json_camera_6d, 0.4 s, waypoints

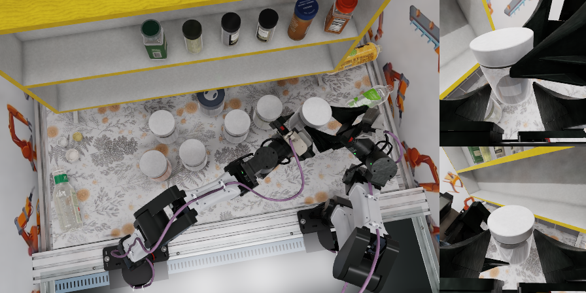R 264 -76 931, -74 -67 -4, 62 -70 36, 82. L 232 -57 983, 74 -66 16, 66 75 0, 83. Camera 1130, 0 -22 -98
{"right": {"position": [0.264, -0.076, 0.931], "rotation": [0.273, -0.242, -0.931, 0.617, -0.699, 0.363], "gripper": 0.082}, "left": {"position": [0.232, -0.057, 0.983], "rotation": [0.114, -0.106, -0.988, 0.665, 0.747, -0.004], "gripper": 0.083}}

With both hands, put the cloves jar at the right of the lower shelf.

{"right": {"position": [0.246, -0.131, 0.897], "rotation": [0.242, -0.135, -0.961, 0.627, -0.734, 0.261], "gripper": 0.066}, "left": {"position": [0.220, -0.118, 0.949], "rotation": [0.050, -0.073, -0.996, 0.648, 0.761, -0.024], "gripper": 0.066}}
